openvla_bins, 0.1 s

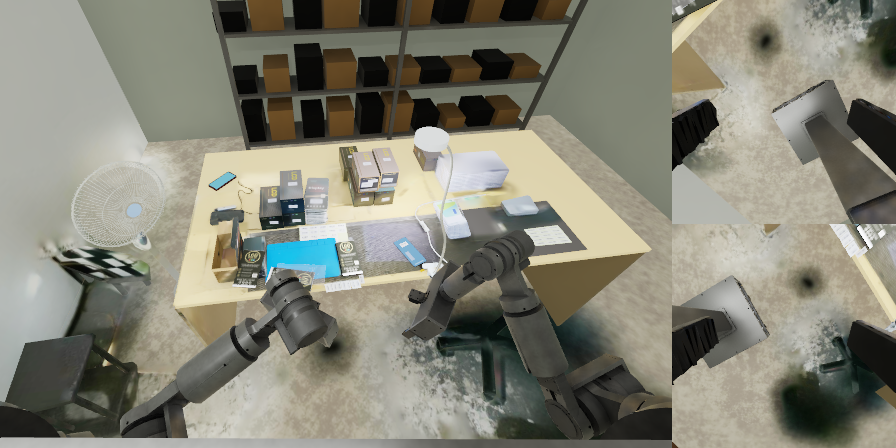R 201 237 814, -23 55 80, 50 -64 58, 96. L -68 270 803, 8 56 83, 87 37 -34, 96. Base. Camera 1167, 0 -68 -74

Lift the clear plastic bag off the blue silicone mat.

128 128 128 128 128 128 253 128 128 128 128 128 128 255 131 130 128
